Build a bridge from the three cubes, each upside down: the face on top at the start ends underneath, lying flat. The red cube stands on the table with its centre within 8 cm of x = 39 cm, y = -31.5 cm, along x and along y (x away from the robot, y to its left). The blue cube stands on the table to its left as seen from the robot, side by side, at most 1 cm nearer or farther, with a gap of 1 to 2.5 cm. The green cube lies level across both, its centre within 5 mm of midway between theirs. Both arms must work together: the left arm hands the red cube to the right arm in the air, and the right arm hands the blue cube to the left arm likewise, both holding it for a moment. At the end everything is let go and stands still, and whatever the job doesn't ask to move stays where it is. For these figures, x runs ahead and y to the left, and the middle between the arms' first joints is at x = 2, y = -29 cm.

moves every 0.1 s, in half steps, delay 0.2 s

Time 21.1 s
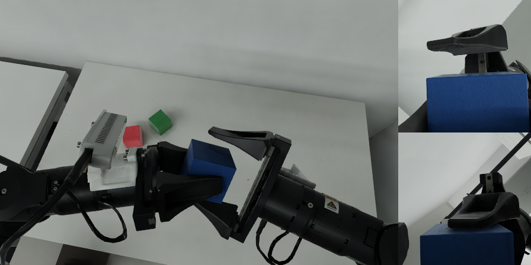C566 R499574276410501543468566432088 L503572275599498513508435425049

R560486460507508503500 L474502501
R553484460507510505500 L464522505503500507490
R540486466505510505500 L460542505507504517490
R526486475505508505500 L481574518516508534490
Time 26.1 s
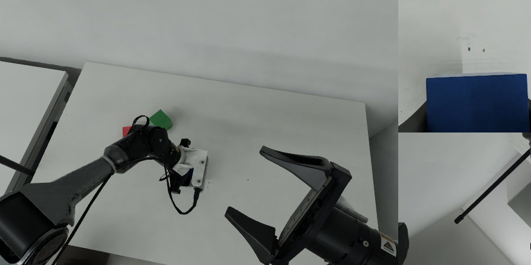C566 R512572270414498552460567437088 L495670300540591489482496402048

L500516500499504504490
L500522502499504506490
L500522502499504506490
L501520504
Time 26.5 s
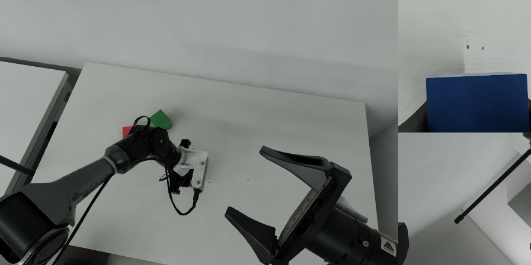C566 R512572270414498552460567437088 L495672299538592488480496402048

L501518506
L503516506
L503518506
L501522504
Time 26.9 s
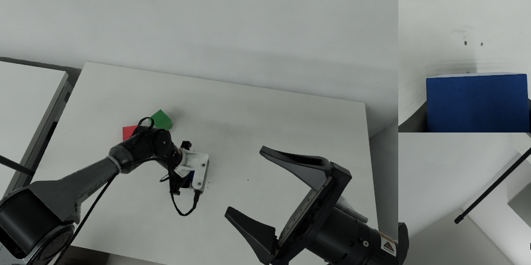C566 R512572270414498552460567437088 L495674299536593488479495402048

L500520502
L500522500
L500524498
L500524498
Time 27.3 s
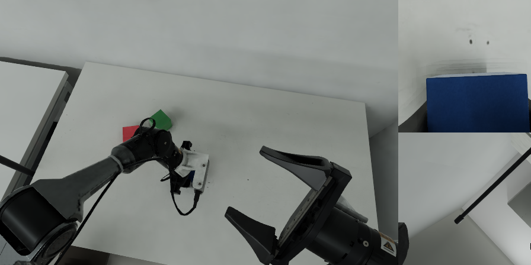C566 R512572270414498552460567437088 L495676300536593489479497402048

L499524496
L499524496
L501522496
L502524498
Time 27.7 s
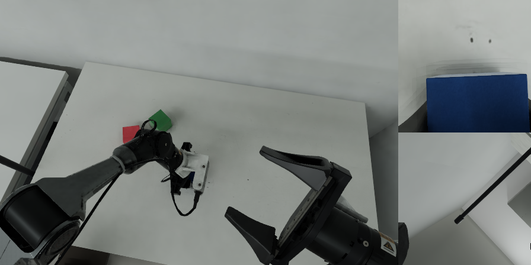C566 R512572270414498552460567437088 L495678300536593489479497402048

L499530496
L497532496
L500500500500500500490
L500500500
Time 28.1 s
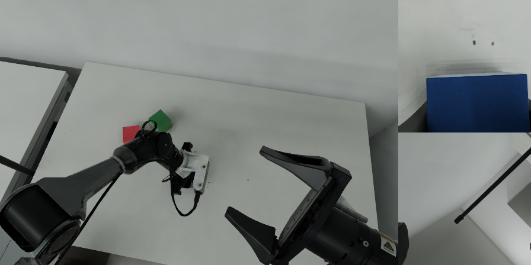C566 R512572270414498552460567437088 L496678300537592490478498402048

L500504498
L500504498
L500504498498500500540
L498504498498500500540
L500504500500500500534
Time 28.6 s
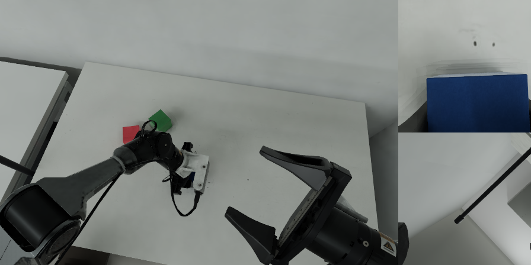C566 R512572270414498552460567437088 L496678300537592490478498402054

L500504500500500500514
hold
L498504498
L498504498
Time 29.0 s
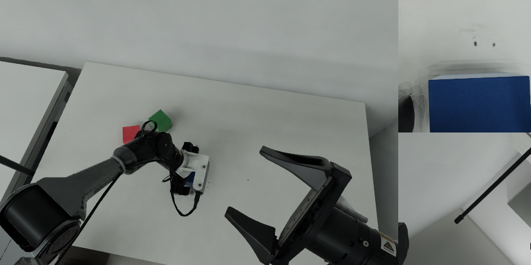C566 R512572270414498552460567437088 L496678300538592490478498402087

hold
L496486501
L492468501
L485432505
L477400506502498500500
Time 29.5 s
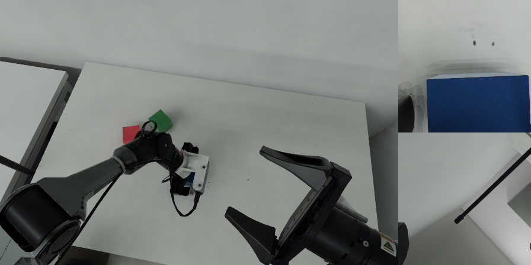C566 R512572270414498552460567437088 L496677300537592490478499402087

L464378513504486499500
L452370517506474501500
L443408523501456506500
L440446525496442511500
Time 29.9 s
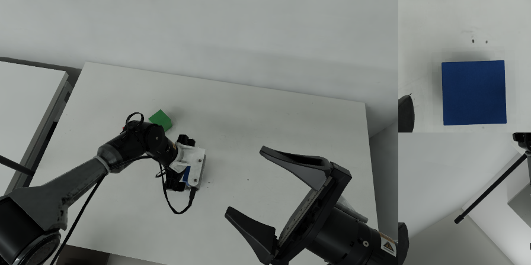C566 R512572270414498552460567437088 L492660302538592495483502402087

L440478527494434513500
L438492530492430514500
L438498530494428511500
L439500532496428511500
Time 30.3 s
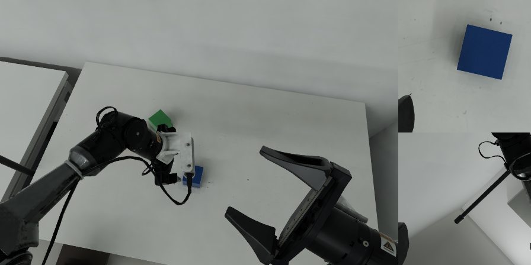C566 R512572270414498552460567437088 L481653305531595505519499402087

L439500534498428509500
L438500538501428508500
L438498540505426507500
L438498540507428507500
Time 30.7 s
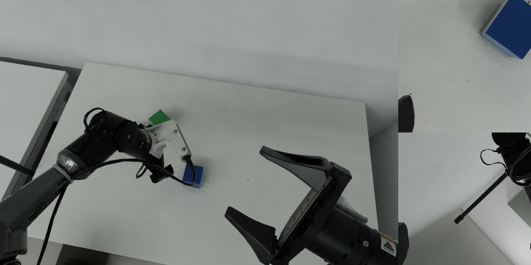C566 R512572270414498552460567437088 L473653307523597511551498414087

L439498542509428504500
L437498542511428502500
L437498542513428502500
L437498544514428501500
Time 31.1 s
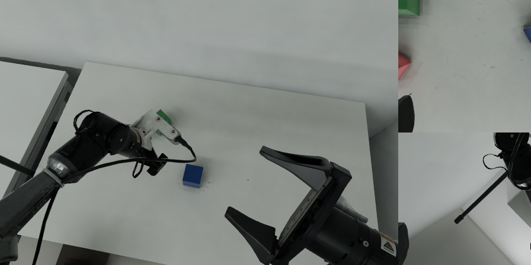C566 R512572270414498552460567437088 L464652310514597520580501441087

L437500546516430501500
L435500547518430499500
L439502546520436498500
L442504547520442498500
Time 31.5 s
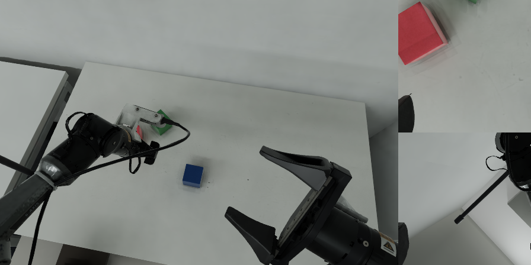C566 R512572270414498552460567437088 L455653313505596528597502477087

L450508546520454498500
L457510543518462501500
L467514539514474501500
L472518536513482504500
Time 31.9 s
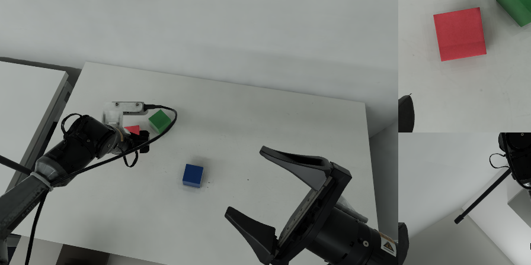C566 R512572270414498552460567437088 L448654316498594534600500507087

L478518533511490504500
L481520530507496507500
L483514528507500507500
L484510523505502507500
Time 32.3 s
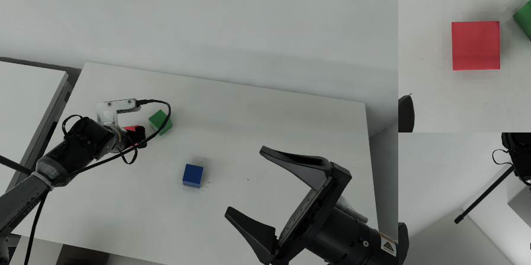C566 R512572270414498552460567437088 L447656318496593537599498516087

L486506523507502507500
L486506521506502509500
L488506521506502509500
L488506521505502507500
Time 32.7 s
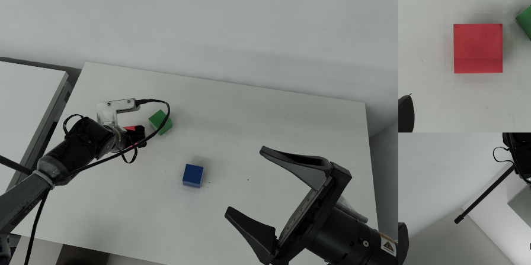C566 R512572270414498552460567437088 L446656319496593537599498516087

L488504521505502507500
L488504521505502507500
L488504521505502507500
L488504521505502507500
L488504521505502507500
L491502518505502507500
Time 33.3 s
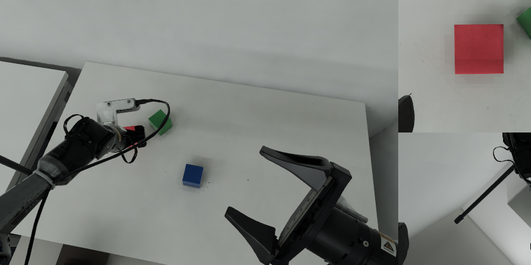C566 R512572270414498552460567437088 L446657319495593537599499516087

L494498513505502503500
L498496509
L499496506
L501496506
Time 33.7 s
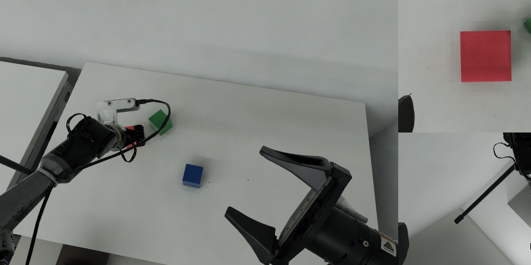C566 R512572270414498552460567437088 L444658321493592538599501516087

L501496504
L501496504
L501496504
L501496504
L501496504
L501496504
L501498504
L501496504
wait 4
L504512509
L507524517
L511544526500498502500
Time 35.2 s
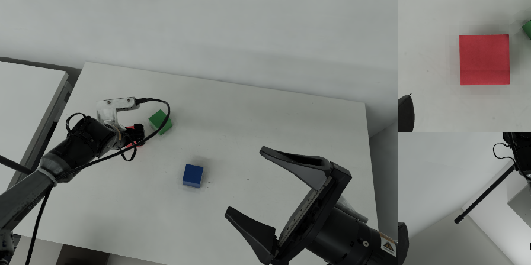C566 R512572270414498552460567437088 L445657321494592539599501515087

L514556532
L512562534
L508562533
L505554528
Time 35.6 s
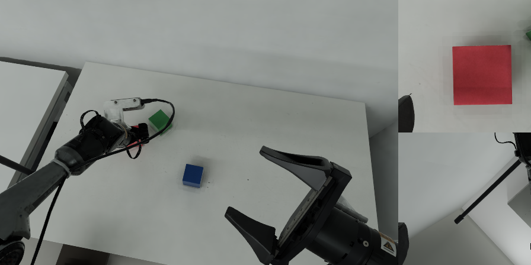C566 R512572270414498552460567437088 L446668327492592538599502515087

L500548524
L499534518
L499522514
L498512509
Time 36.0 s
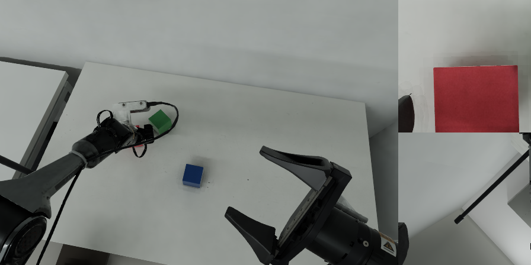C566 R512572270414498552460567437088 L447676330492592538599503515087

L499504506
L499498504
L500494502
L500494500
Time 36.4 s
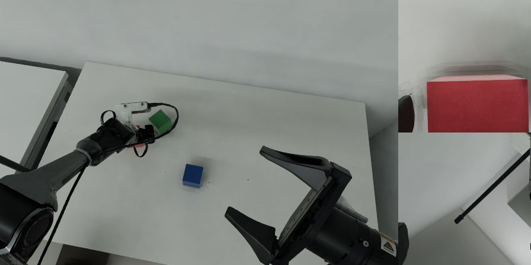C566 R512572270414498552460567437088 L446679331492592538599503514087

L500494500
L500494500
L500494500
L500494500
L500494500
L500494500
L500494500
L500494500
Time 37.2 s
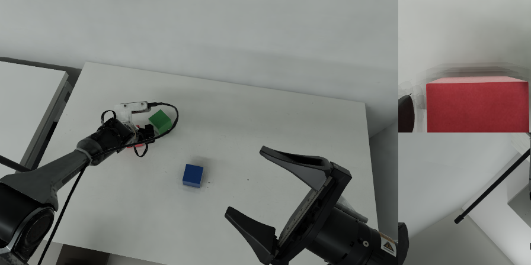C566 R512572270414498552460567437088 L446679331492592538599502515087

L500494500
L500494500
L500496498
hold
hold
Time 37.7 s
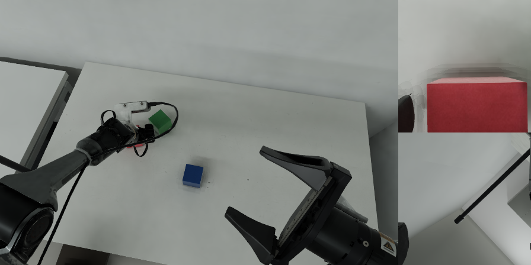C566 R512572270414498552460567437088 L446678331492592539599502516087

hold
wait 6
L498502498500500500460
L498502498500500500460
L500502498500500500460
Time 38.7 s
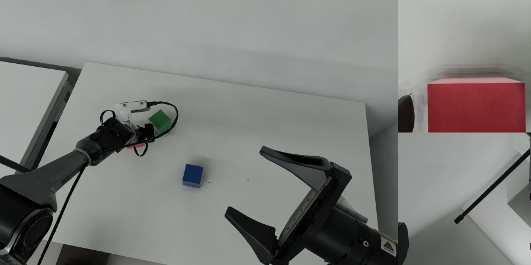C566 R512572270414498552460567437088 L446678331492592539599501516064

L500502498500500500460
L500502498500500500460
L500502500500500500460
L500502500500500500460
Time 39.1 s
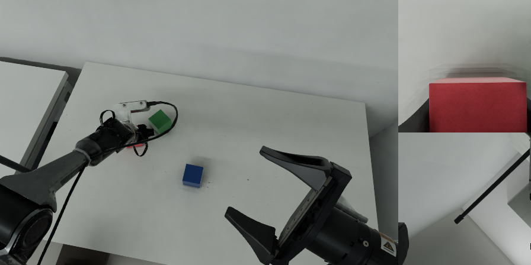C566 R512572270414498552460567437088 L446678331492592539599501516048

R500500498506500497500
R500500498509500494500
R499498496518500488500
R497498496524498485500
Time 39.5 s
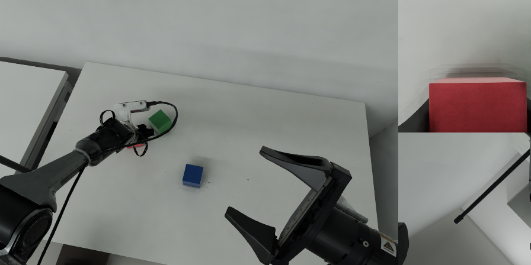C566 R512572270414498552461568438088 L446678331492592539599501517048

R497496494533498480500 L500494500
R495496493540498476500 L500486502
R495494493544498475500 L502462502
R494494491544498474500 L504440501500498498490
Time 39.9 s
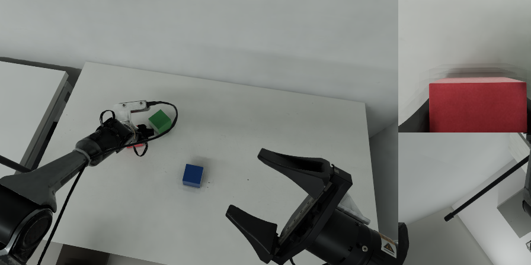C566 R512572269414498551469580449088 L446677331492592539599501517048

R494492491544498475500 L523410492499494486490
R492492489544498475500 L541392480499490474490
R492492489546496473500 L570386461494488456490
R492492489546496475500 L590386447492488447490
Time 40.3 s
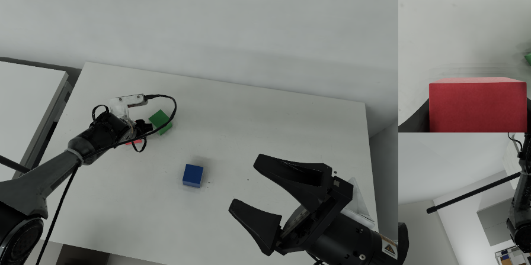C566 R512572269413499550481594470088 L449666330496592539598495521048

R492490489546496475500 L604392436491490439490
R490490488546496475500 L611398430490492435490
R490490488546498475500 L611398429490494433490
R492488487546498475500 L609398429488496433490
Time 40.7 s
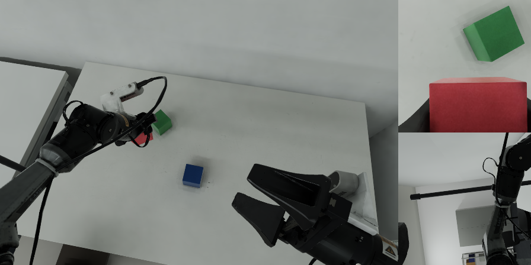C566 R512571268413499549496600493088 L462648321521591536589467531048

R492488489548498475500 L604396426485498432490
R492488489548496475500 L602394424483498430490
R492488489548496475500 L595388421483498430490
R492488489547498477500 L591386420481498430490
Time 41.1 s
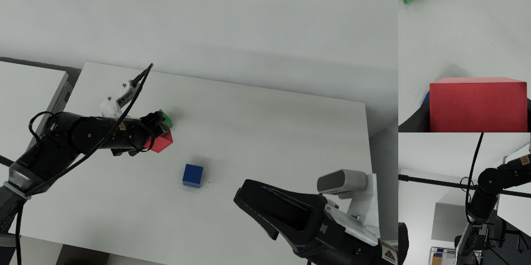C566 R511571267412500548510598518088 L477631310551579534571439536048

R492488489547498477500 L582382418477500429490
R492488489547498477500 L576378419474500427490
R492490489547498477500 L566372418472502428490
R492490489547498477500 L558368418470504428490
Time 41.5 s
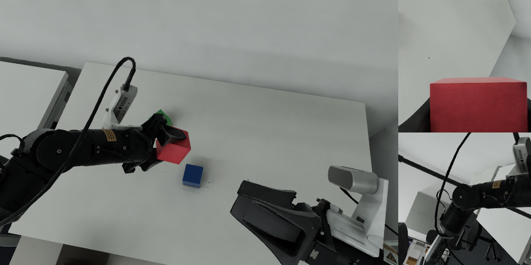C566 R510570266412500547522588542088 L488613296575560529546422542048

R492490489543498478500 L546366420470504426490
R492490491539498481500 L538364422468506427490
R494490491534498484500 L526370432467506431490
R495490493528498487500 L517378440466506435490
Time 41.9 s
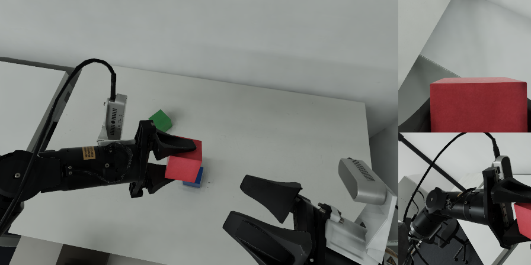C566 R510570265411501546532573561088 L494593282592533522518415550048

R495490493521498490500 L512400455467506445490
R495490495515498493500 L508418466471506455490
R495492495509498496500 L509440482475506464490
R495492495507498497500 L510454490476506472490
